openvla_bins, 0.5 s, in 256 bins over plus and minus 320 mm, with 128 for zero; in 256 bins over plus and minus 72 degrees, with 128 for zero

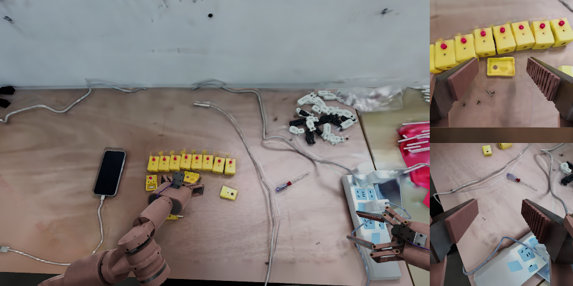R 342 202 586, -51 1 86, 51 -80 32, 58. L -83 108 763, 20 -21 96, 96 23 -15, 66. Camera 787, -4 -40 -92

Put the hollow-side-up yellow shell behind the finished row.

128 128 128 128 128 128 185 129 132 138 128 128 128 122
